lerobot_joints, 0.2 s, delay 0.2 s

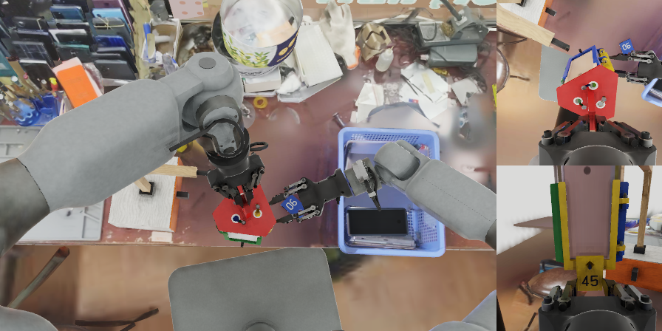R joints -25 31 -44 82 50 28 -64, 327 -66 135, -18 95 -25, 98 19 0, 39. L joints -66 -74 95 -95 128 24 -77, 321 -9 373, -37 -8 -92, 21 -98 -1, 10. Camera 177 11 1228, 24 -4 -97, -18 -98 0
{"right_j1.pos": -25.0, "right_j2.pos": 31.1, "right_j3.pos": -44.5, "right_j4.pos": 82.3, "right_j5.pos": 49.7, "right_j6.pos": 27.8, "right_j7.pos": -63.9, "right_grip.pos": 44, "left_j1.pos": -66.4, "left_j2.pos": -73.9, "left_j3.pos": 94.9, "left_j4.pos": -94.8, "left_j5.pos": 127.9, "left_j6.pos": 24.0, "left_j7.pos": -77.1, "left_grip.pos": 11}

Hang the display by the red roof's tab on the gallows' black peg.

{"right_j1.pos": -25.3, "right_j2.pos": 31.1, "right_j3.pos": -44.5, "right_j4.pos": 82.6, "right_j5.pos": 49.5, "right_j6.pos": 27.8, "right_j7.pos": -63.1, "right_grip.pos": 32, "left_j1.pos": -66.4, "left_j2.pos": -73.9, "left_j3.pos": 94.9, "left_j4.pos": -94.8, "left_j5.pos": 127.9, "left_j6.pos": 24.0, "left_j7.pos": -77.1, "left_grip.pos": 0}
